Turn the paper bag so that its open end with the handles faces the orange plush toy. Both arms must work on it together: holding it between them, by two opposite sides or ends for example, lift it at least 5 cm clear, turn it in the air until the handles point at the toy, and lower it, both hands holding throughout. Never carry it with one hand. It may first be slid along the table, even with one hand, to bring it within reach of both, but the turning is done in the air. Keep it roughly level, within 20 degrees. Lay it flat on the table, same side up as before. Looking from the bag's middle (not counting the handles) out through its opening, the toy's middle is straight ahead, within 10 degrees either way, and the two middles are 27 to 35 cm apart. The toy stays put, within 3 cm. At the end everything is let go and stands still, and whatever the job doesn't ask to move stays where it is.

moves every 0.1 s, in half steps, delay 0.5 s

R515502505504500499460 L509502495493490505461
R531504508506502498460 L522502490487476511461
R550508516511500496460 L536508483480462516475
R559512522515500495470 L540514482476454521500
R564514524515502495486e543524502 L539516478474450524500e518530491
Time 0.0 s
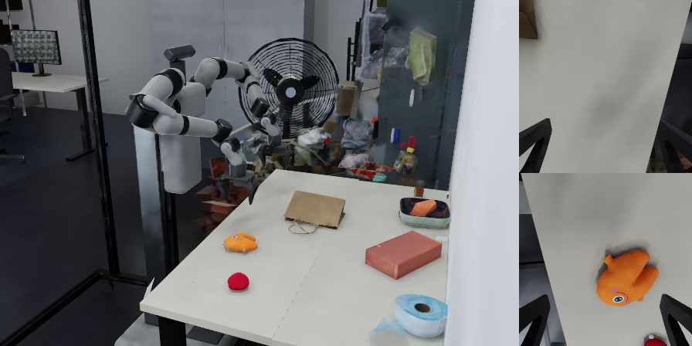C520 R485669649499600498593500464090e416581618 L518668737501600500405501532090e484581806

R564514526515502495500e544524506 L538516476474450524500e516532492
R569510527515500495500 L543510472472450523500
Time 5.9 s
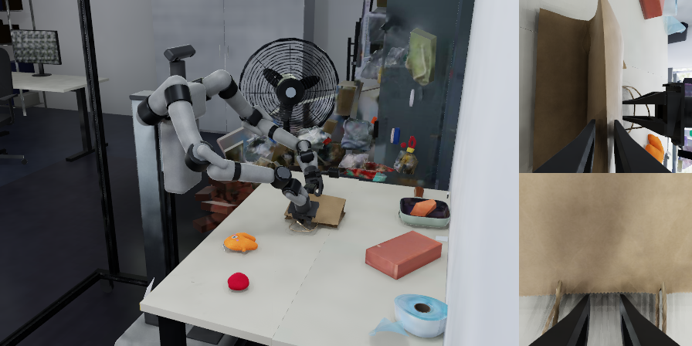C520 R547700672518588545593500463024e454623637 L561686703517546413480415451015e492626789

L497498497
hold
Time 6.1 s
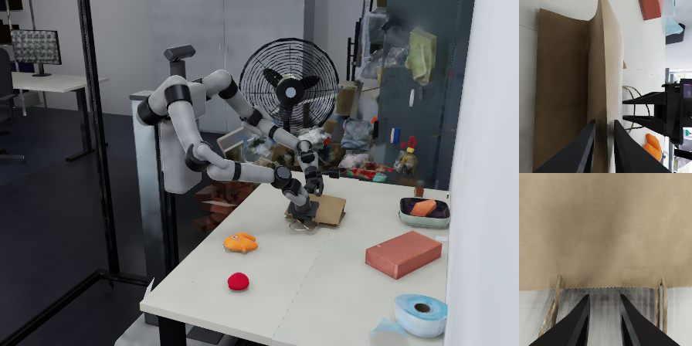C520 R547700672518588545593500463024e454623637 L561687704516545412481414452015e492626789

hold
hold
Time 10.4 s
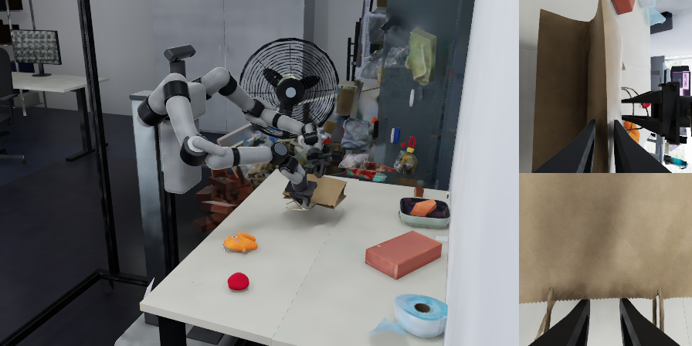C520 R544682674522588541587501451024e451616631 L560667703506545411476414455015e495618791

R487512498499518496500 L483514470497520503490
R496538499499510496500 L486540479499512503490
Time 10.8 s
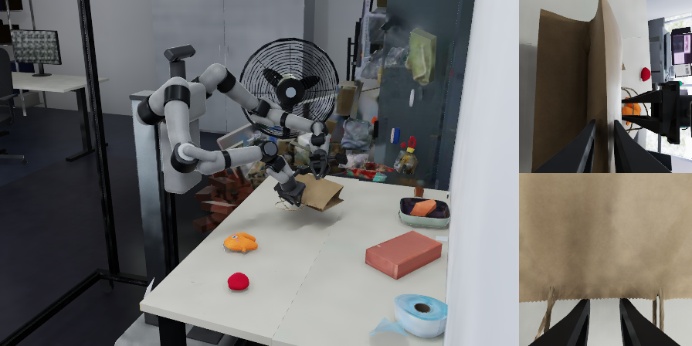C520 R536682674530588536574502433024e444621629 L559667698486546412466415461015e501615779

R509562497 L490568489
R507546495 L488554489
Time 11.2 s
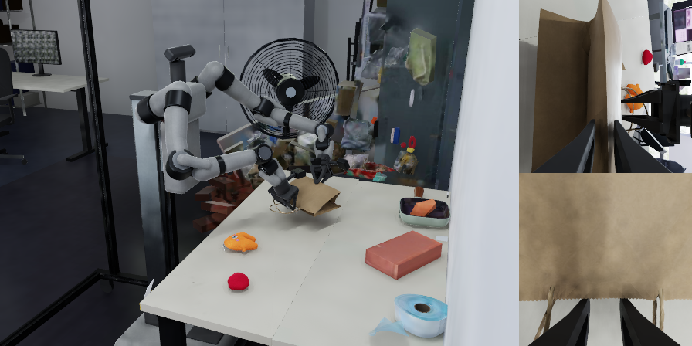C520 R533688674534588533567501426024e440628630 L558674695476546415461415465015e504613770

R511506496 L494520489
R506500494 L493514492499500498490
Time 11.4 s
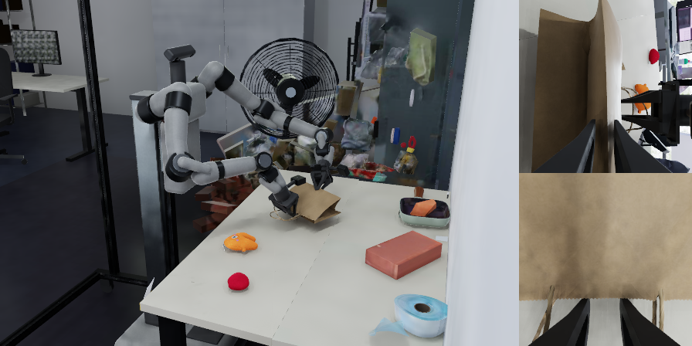C520 R532695674534588533567502426024e439630631 L558680695475547415461415465015e504615767

R500496489 L491512493504500494490
R490494482 L489510493508500493490
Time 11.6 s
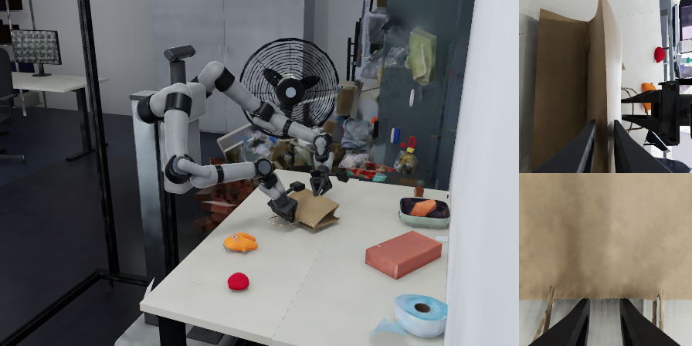C520 R532699674534588533567502426024e439632632 L557684695475547415462415465015e504616765

R483490476 L493512498510500492490
R490492482 L496514506509498495490
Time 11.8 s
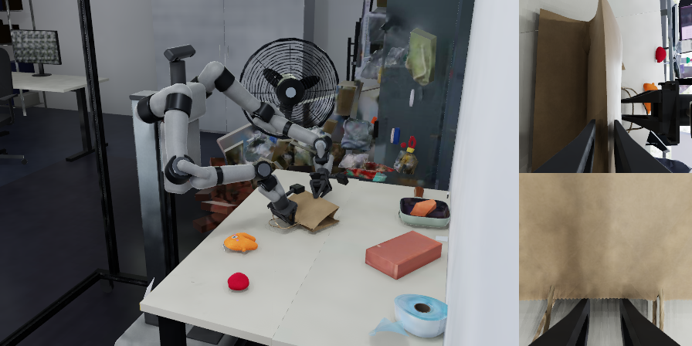C520 R532700673534588533567502425024e438632632 L557686694475546415462414465015e504616763

R500498483 L499518515506498498490
R505500485 L500520519
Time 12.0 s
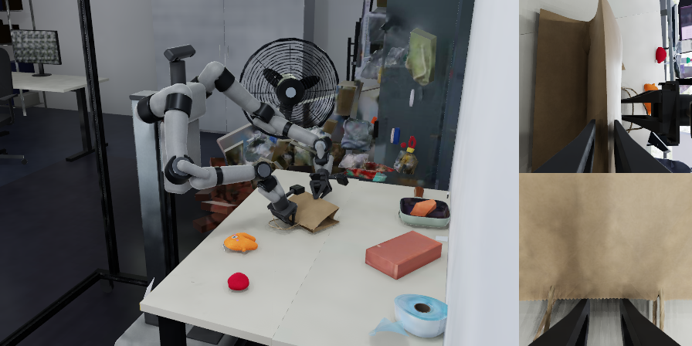C520 R531701672534588532566501425024e438632632 L557686693475546415461415465015e504617764

R507498485 L503520520506498500490
R507498485 L502520518
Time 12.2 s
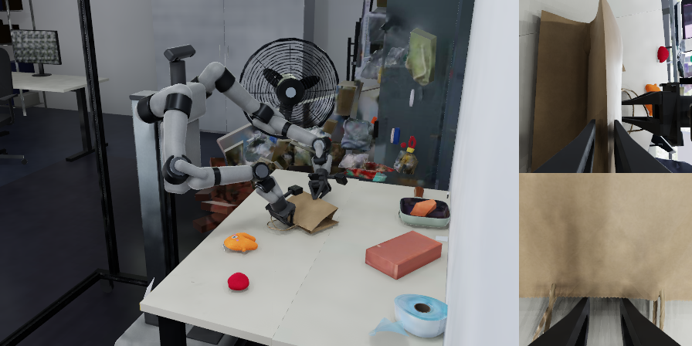C520 R529700671534588533567501426024e436632631 L556685691476548415458416465015e504618765

R507498483 L502516516
R505500483 L501510510
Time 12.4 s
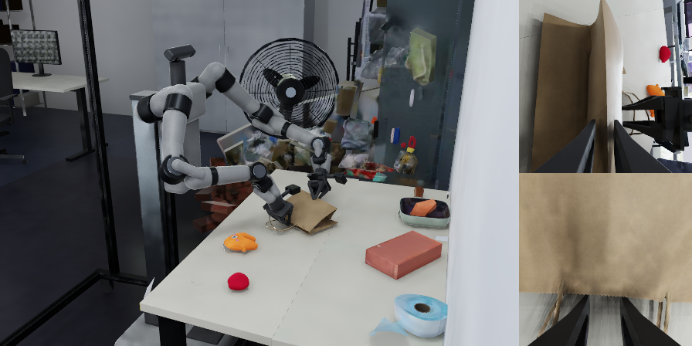C520 R528700671534588534567502426024e435631630 L555685690476549416456417464015e503618766

R504500486 L502504506
R499504492 L503502503
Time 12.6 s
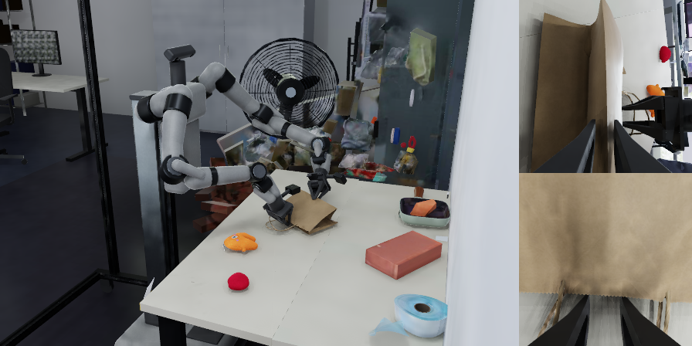C520 R528700671534588534567502426024e434631630 L555685690477549416456417464015e503618766

R498504494 L503502503
R498504494 L503502503
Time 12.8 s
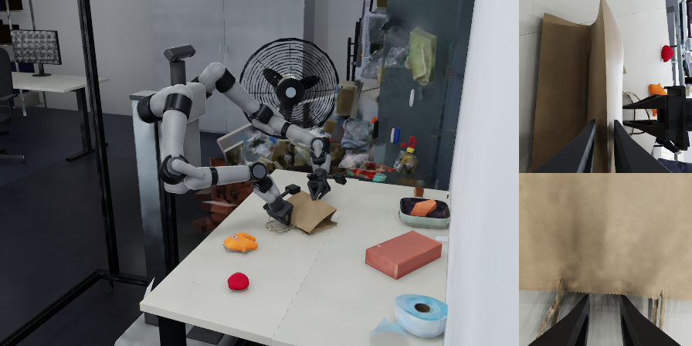C520 R528700671535587534567502426024e434631630 L555686691477550416456418463015e503619767

R499504496 L503500503
R499502496
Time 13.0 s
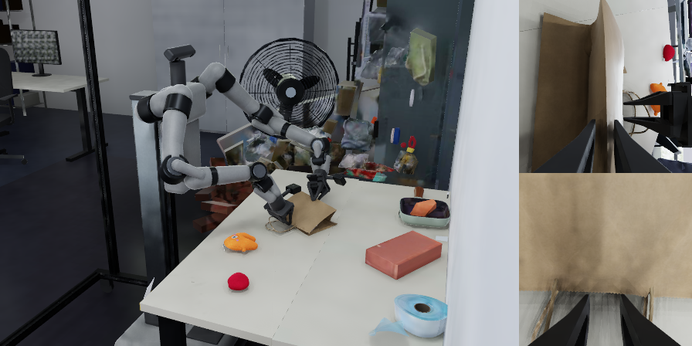C520 R529699671536587534567501426024e434631630 L555686691477550417457418463015e503619767

hold
hold
R497498499500500500532 L503500501500498500540
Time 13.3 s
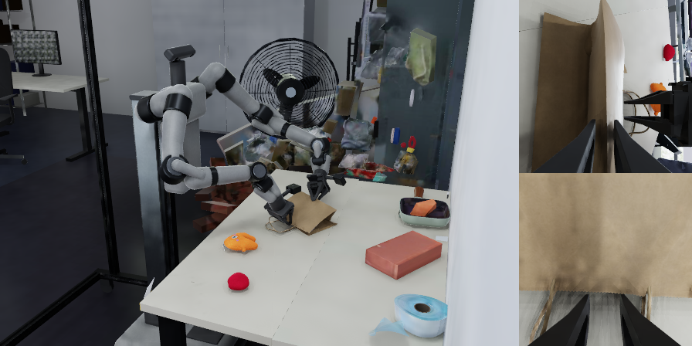C520 R529699671536587533567500426024e434631630 L555687691476550417457418463015e503619767

R497496497500500500532 L501498502500500500540
R497480497500500500520 L501496502500500500540
R497464499 L500492500498500501529
R499444498 L505482513498500501515
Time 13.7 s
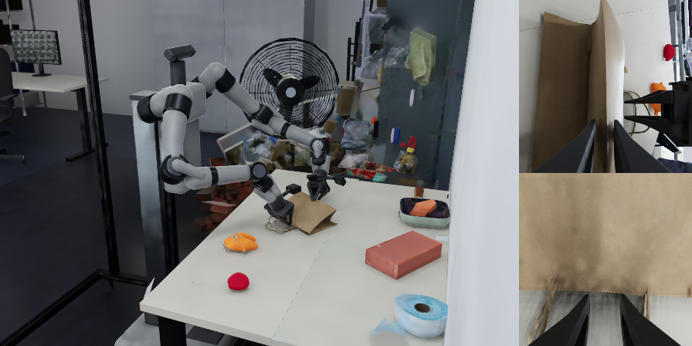C520 R529699670536587533567500426024e434631630 L555687691476550417457418463015e503619767

R499430492 L507476527498500501506
R498422488 L512456547
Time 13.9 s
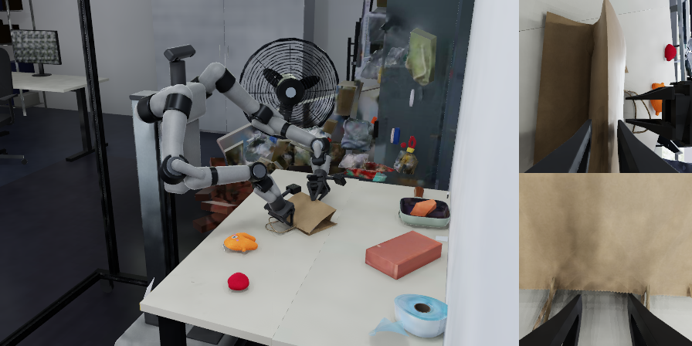C520 R529699670536587533567500426054e434631629 L555687692477551417457418462042e503619767

R491424486 L515438554
R487440488 L515428550
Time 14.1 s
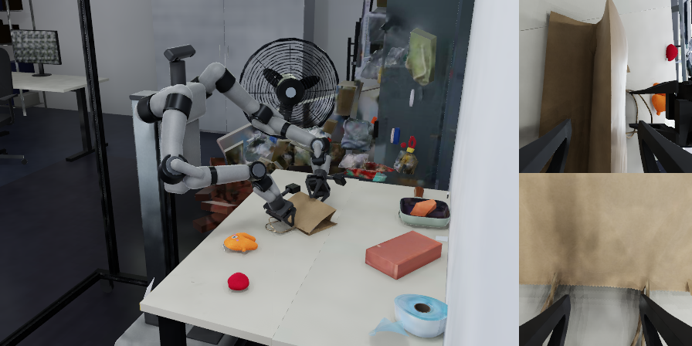C520 R528698670536587533567501426056e434630629 L555687693477551417457418462060e503619767

R486452486 L512428540
R489474493 L503452516
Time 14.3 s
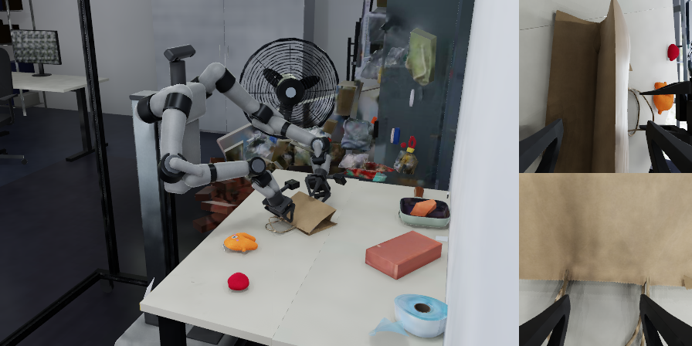C520 R527693670535587533567501426056e433629627 L556687695478552418457419461070e503618769

R495490498 L498478501
R499496503 L493490492
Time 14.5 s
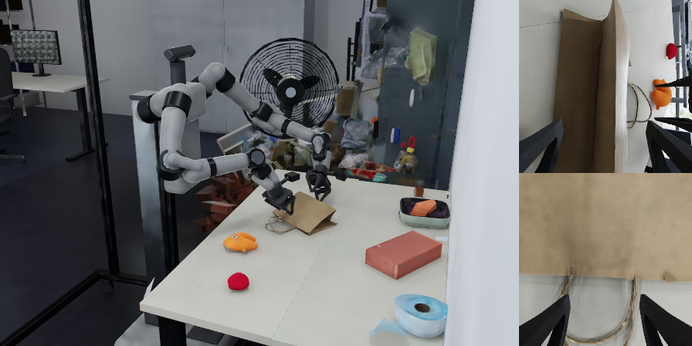C520 R527685669536587533567501425056e433625625 L557683700478552418457419461070e503616772

R499496504 L492494488
R499496503 L492494490
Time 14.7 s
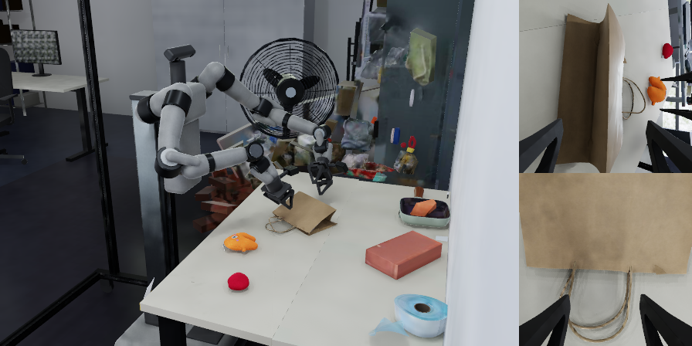C520 R526679668537587533567500425056e432623624 L559677706478552418457419460070e503613776

R499496503 L493496492
R499498503 L494496494
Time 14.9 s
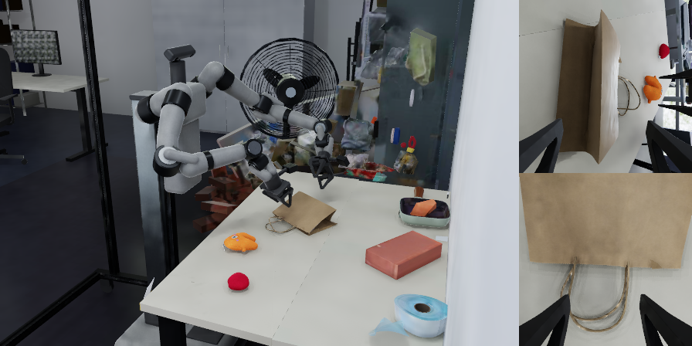C520 R525678667537587532566500425056e431622623 L560673708479553418456420460070e503611778

L496498495
L496498495
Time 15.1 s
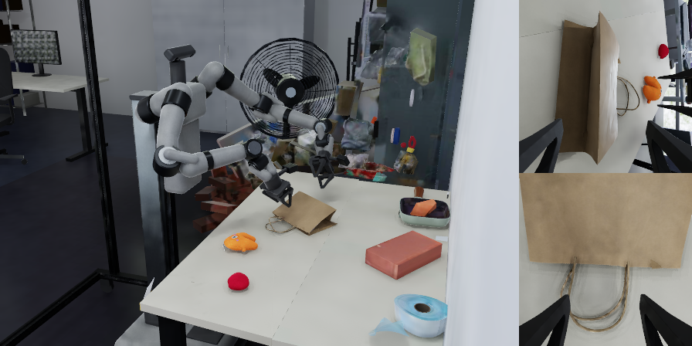C520 R525678666537587532566500425056e431622623 L560673708479552418456420460070e503610778

hold
hold
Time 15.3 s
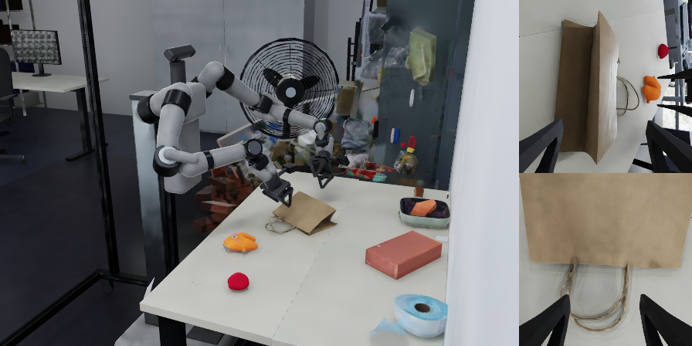C520 R525677667537587532566500425056e431621623 L560673708478552417456419461070e503610778

hold
hold
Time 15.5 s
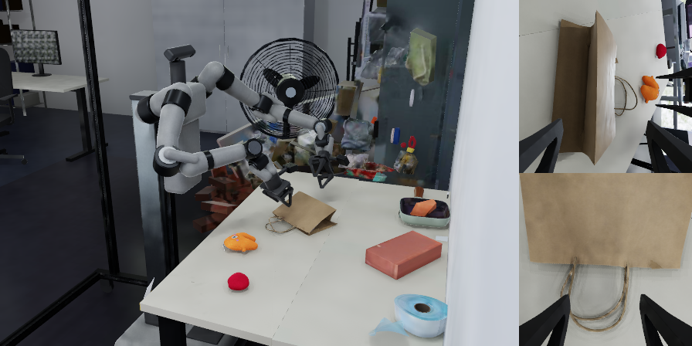C520 R525677667537587532566500425056e431621623 L560672707478551417456419461070e503610778

hold
hold
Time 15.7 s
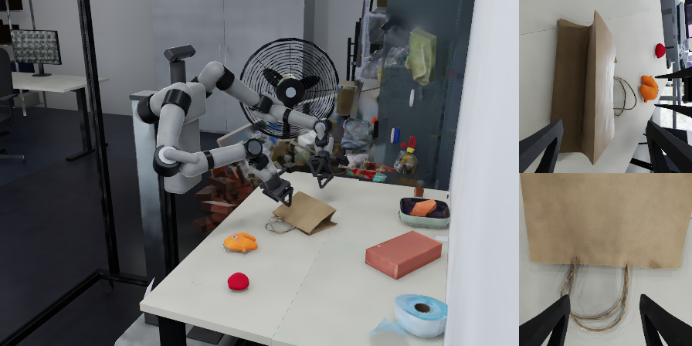C520 R525677667537587532567500425056e431621623 L560672707478551417457418462070e503610778

hold
hold
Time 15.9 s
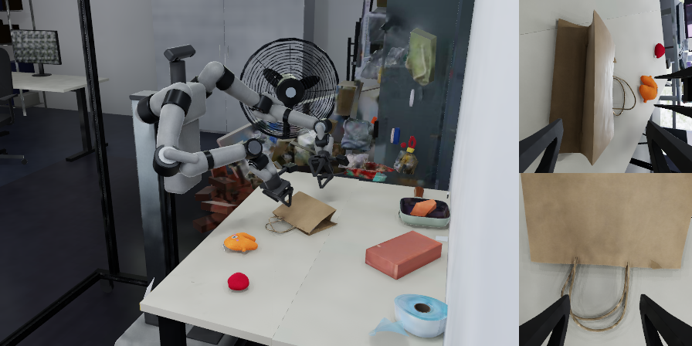C520 R525677667536587532567500425056e431621623 L560672707478551417457418462070e503611778

hold
hold
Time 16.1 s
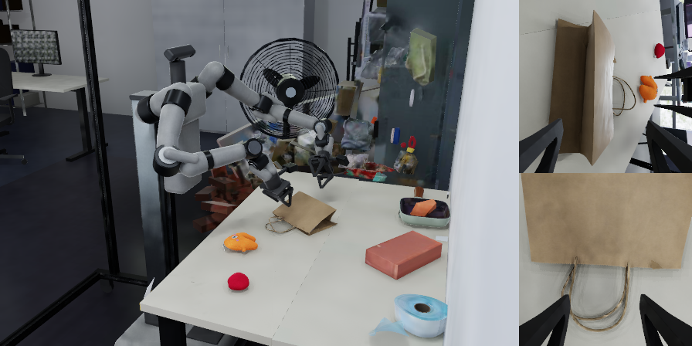C520 R525677667536587533567500425056e431621623 L560672707477551417457418462070e503611778

hold
hold
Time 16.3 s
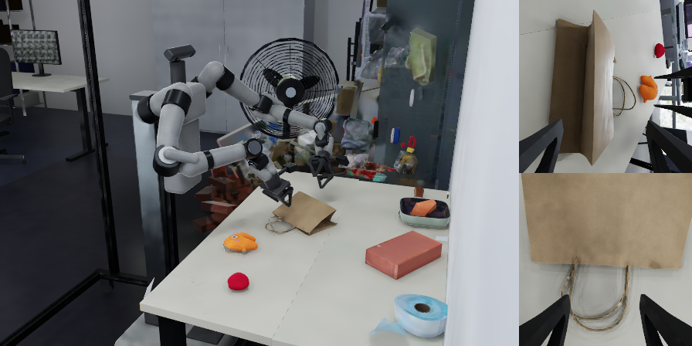C520 R525677667536587533567500425056e431621623 L560672707477551417457418462070e503611778

hold
hold
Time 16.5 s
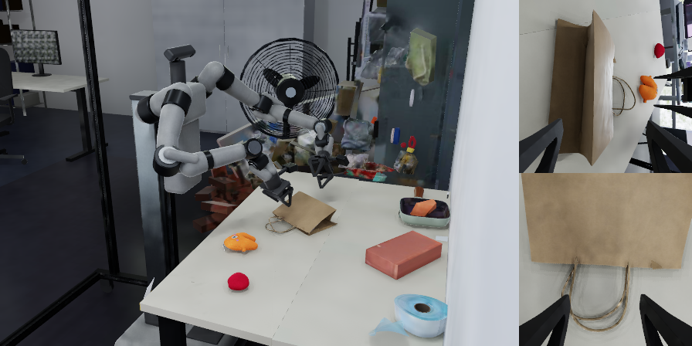C520 R525677667536587533567500425056e431621623 L560672707477551417457418462070e503611778

done
